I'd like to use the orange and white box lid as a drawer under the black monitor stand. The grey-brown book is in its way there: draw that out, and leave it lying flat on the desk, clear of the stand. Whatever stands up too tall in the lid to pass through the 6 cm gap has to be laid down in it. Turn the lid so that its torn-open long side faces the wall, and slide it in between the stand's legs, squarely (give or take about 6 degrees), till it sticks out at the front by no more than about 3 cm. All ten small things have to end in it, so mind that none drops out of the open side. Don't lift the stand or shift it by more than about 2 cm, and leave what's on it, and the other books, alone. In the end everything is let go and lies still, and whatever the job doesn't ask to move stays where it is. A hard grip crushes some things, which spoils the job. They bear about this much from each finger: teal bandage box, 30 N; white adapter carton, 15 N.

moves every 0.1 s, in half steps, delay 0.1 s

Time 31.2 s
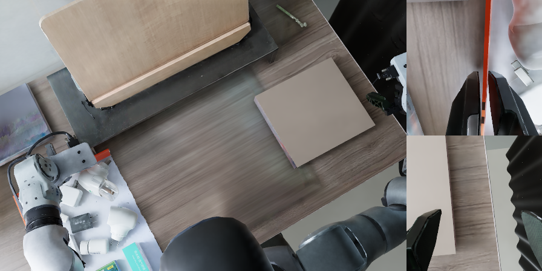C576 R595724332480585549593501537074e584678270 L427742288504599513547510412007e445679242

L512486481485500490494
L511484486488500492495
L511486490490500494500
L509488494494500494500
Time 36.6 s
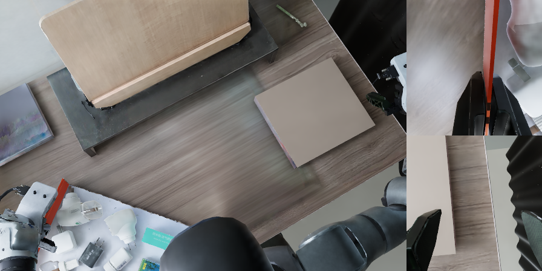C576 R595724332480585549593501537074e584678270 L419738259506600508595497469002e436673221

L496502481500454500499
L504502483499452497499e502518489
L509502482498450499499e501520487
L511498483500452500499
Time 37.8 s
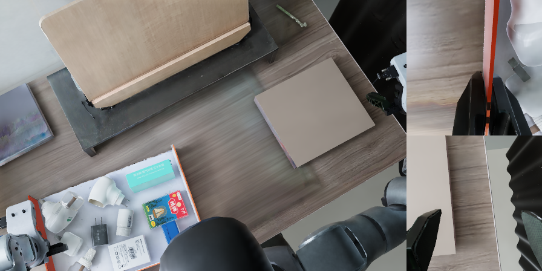C576 R595724332480585549593501537074e584678270 L421739251498600508593499537002e437679215

L510498492501486498499e498486485
L508500491501490498499
L509506496501494498499
L505506496
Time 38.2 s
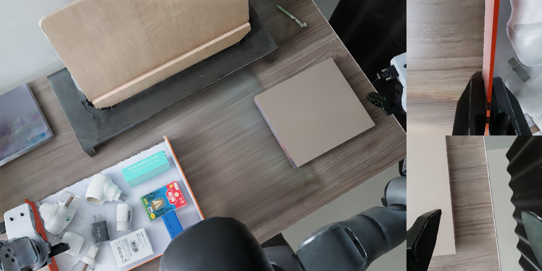C576 R595724332480585549593501537074e584678270 L422738250498600509590498543002e437678213

L501508498
L501508498
L501510498499500502499
L500512496
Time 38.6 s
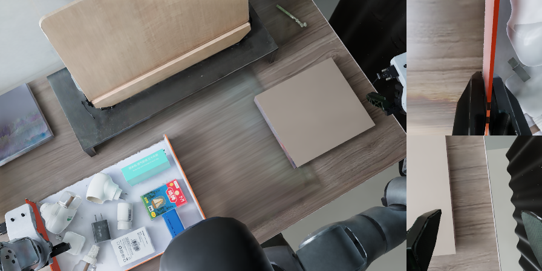C576 R595724332480585549593501537074e584678270 L422739250498600510590497543002e437678213

L500514493
L500512493
L499512494
L499512494
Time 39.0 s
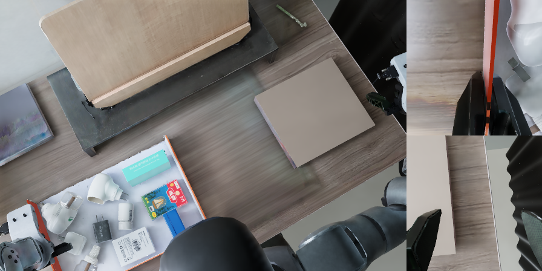C576 R595724332480585549593501537074e584678270 L422741250497600509590499543002e437679213

L499510494
L497506493
L497504493496500502514
L497504493496500502507
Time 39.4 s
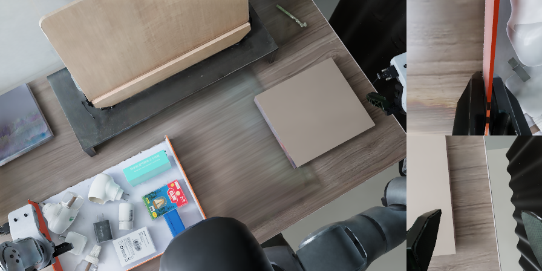C576 R595724332480585549593501537074e584678270 L423741250499600510590497543004e437679213

L495504492
L496506488495500504500
L496506488
L497504493
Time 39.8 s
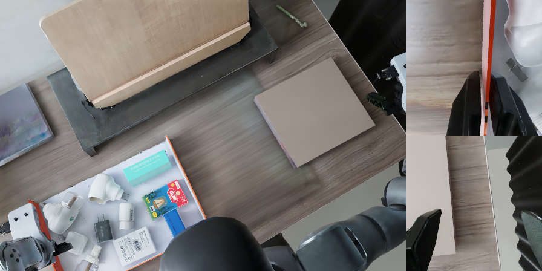C576 R595724332480585549593501537074e584678270 L423742250498600509590498543007e437679213

hold
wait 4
L504498505512498510500
L508498510526498519500
L519494522535500520500
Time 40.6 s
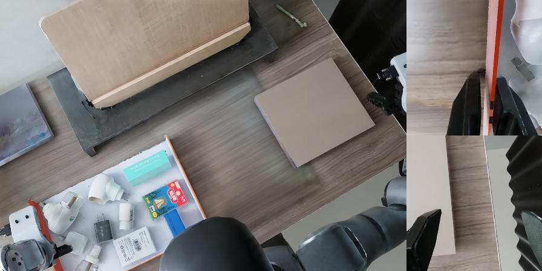C576 R595724332480585549593501537074e584678270 L422742249492599514590501544007e438679210

L528492530532502516500
L538494536532502509500
L537494535527500503500e514522474
L538494534523500501500e515530481
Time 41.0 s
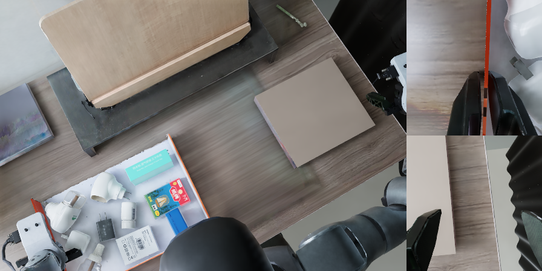C576 R595724332480585549593501537074e584678270 L425742252481594529589504545007e440680201

L536494530519502503500
L532494525517502506500
L535494527518502505500
L538496526518500505500
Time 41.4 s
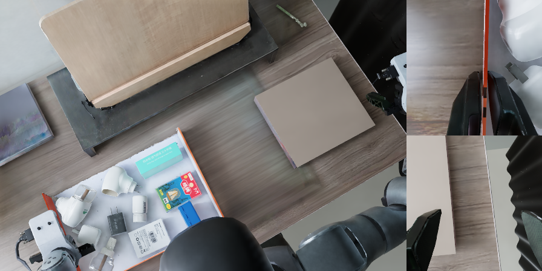C576 R595724332480585549593501537074e584678270 L430741256478590538589503545007e442684198

L529498518515500502500
L530498519513502501500
L531498518512502503500e518532495
L539498520512502503500e520538494
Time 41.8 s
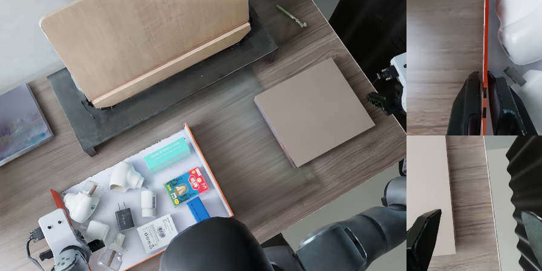C576 R595724332480585549593501537074e584678270 L434741259475586545589502546007e444687197

L539500518512502503500
L534498517511502505500
L538500519512500503500
L532502513509502501500
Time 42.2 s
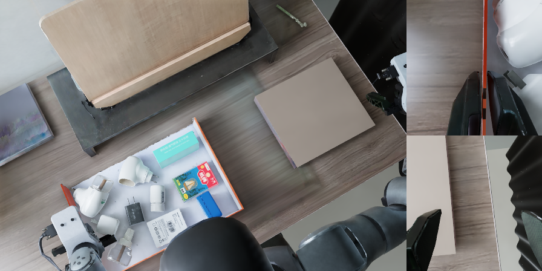C576 R595724332480585549593501537074e584678270 L439740263471581550588502547007e447692196

L533502512507502500500
L535502513506502502500
L543504518509502501500
L545504519509504501500
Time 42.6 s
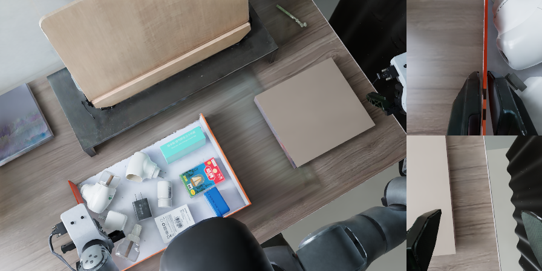C576 R595724332480585549593501537074e584678270 L443740265469578554588502548007e449696197

L543502518509504501500
L543500518509502501500
L536500514507504500500
L536500514506504499500
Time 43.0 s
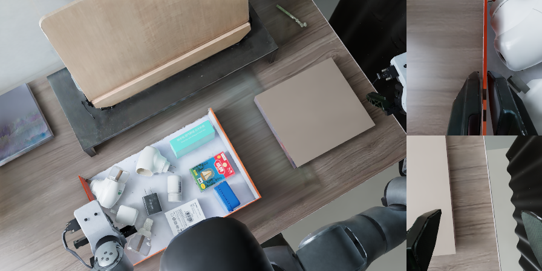C576 R595724332480585549593501537074e584678270 L447740268467575557588502548007e452700199

L536500514504504500500
L546500517506502499500
L542502515506502499500
L541502514504504498500
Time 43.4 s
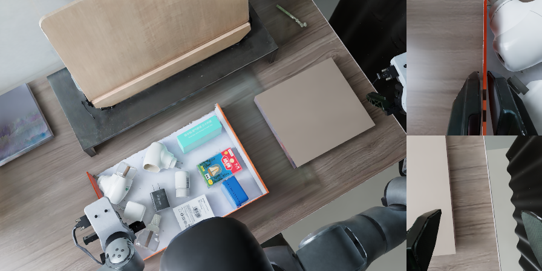C576 R595724332480585549593501537074e584678270 L451740271464573559587503549007e454702200

L539502513504504498500
L537504509502504497500
L535504508
L533506507500506496500
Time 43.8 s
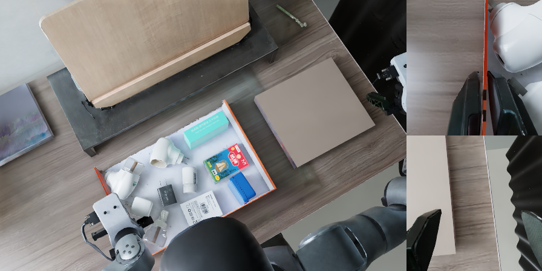C576 R595724332480585549593501537074e584678270 L454739272463571560587503550007e456705202

L535504508500506496500
L532506506500504496500
L532506506499504494500
L530506505499504494500
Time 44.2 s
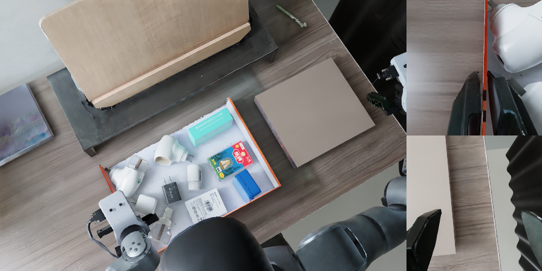C576 R595724332480585549593501537074e584678270 L456739274463570560586503550007e457706204

L530506505499506494500
L530506505499506494500
L528506504499506494500
L528506504499506494500
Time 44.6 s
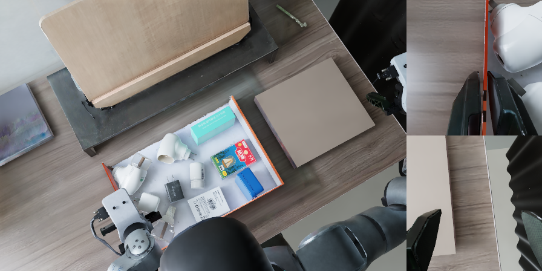C576 R595724332480585549593501537074e584678270 L458739275463571560587503550007e458707205

L528506504499506494500
L525504502500504496500
L525504502500504496500e516510501
L527504503500504496500
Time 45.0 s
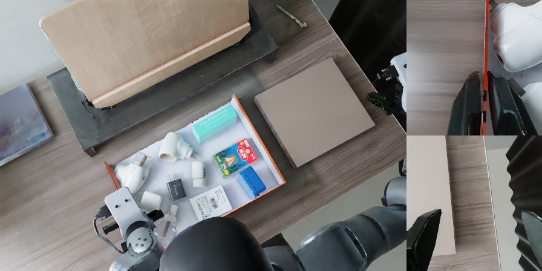C576 R595724332480585549593501537074e584678270 L458739275462570560586503550007e459708206

L527506503499506494500
L529506502499506494500
L527506503498506496500
L527506503498506496500
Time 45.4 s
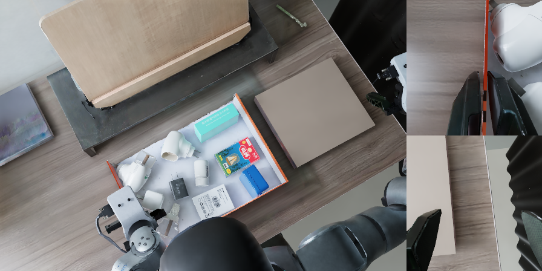C576 R595724332480585549593501537074e584678270 L460739276462570560586503551007e461709207

L528506504499506494500
L525504502499506494500
L523504501499506494500
L523504501499506494500
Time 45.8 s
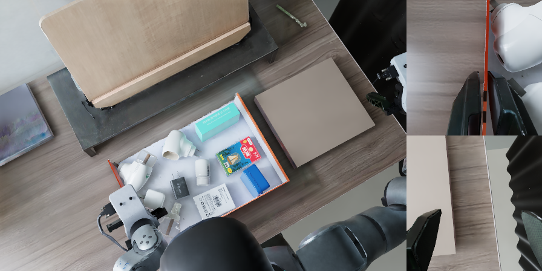C576 R595724332480585549593501537074e584678270 L460739276462570560586504551007e461709207

L523504501500506496500
L522504500500506496500
L519504500500506496500
L514504500499504494500
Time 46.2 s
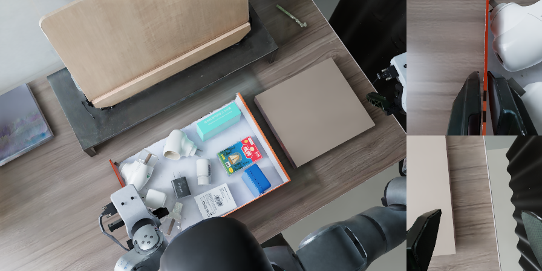C576 R595724332480585549593501537074e584678270 L462739277463570561587503550007e461709208

L508504498
L504504498
L504504498
L502504497
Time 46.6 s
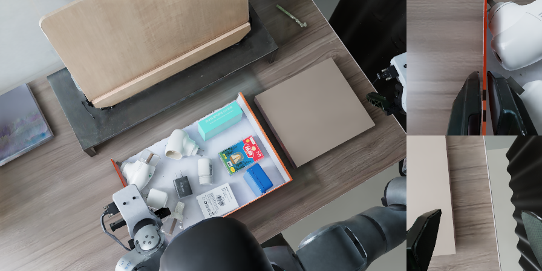C576 R595724332480585549593501537074e584678270 L462739277464571561587502549007e461709208

L502502497
hold
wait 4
R490498494501492503500 L501490498
R480496487501484506500 L503480495
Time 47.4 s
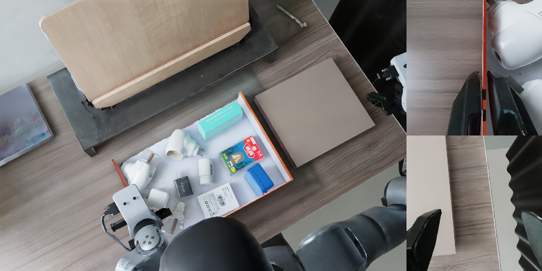C576 R595724332480585549593501537074e584678269 L463739276465571561587502549007e462709207

R469492485504478509500 L503470492
R465490487506478513500 L499464497
R467490488506480513500 L496458500505498503500
R470490488506480513500 L494458498504498505500
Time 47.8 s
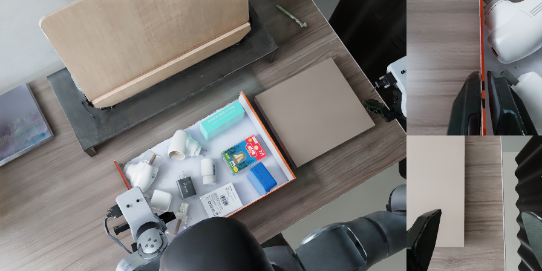C576 R591723328470583547588504548074e586678267 L466736274467573560588501547007e462709208

R470492488505482510500 L493454500505498503500
R470492488505482510500 L494456498505496503500
R471492489505482510500 L492456497505496503500e504504512
R473492490505484510500 L490458496504500505500e500502507
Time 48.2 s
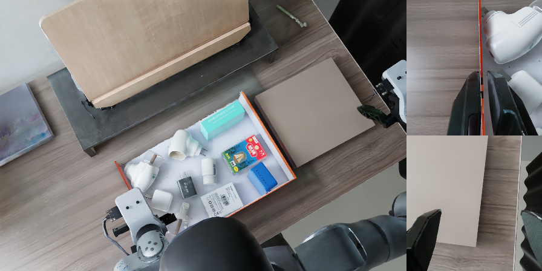C576 R587722326462581545582507557074e587678264 L467730273468573560588500547007e461709209

R474492488504484509500 L487458494506502506500
R475492487502484511500 L484458492506504506500
R475492487502484511500 L484458492505502503500
R477494488505484510500 L484458492505502503500
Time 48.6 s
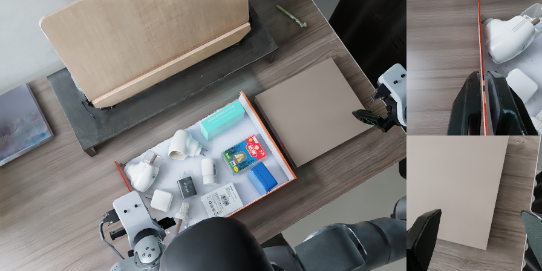C576 R583722324454579541575510565074e587678263 L466724271470572562590500543007e459708209

R480494490504488509500 L487464494505502503500
R475492487505484510500 L482470491506506502500
R472492484504482512500 L480478490506512502500e453452465
R467492481506478513500 L473480487509514501500e456444450
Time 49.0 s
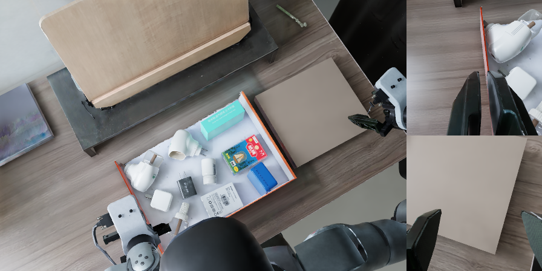C576 R580721321447576538568512572074e588679261 L464721269473572564593501537007e453703206

R470492483504480512500 L472478492511514502500
R470492481504478512500 L474478496513514501500
R470492481504478512500e504492493 L469476497514514504500
R468494480505478515500e504492493 L464478496515516507500
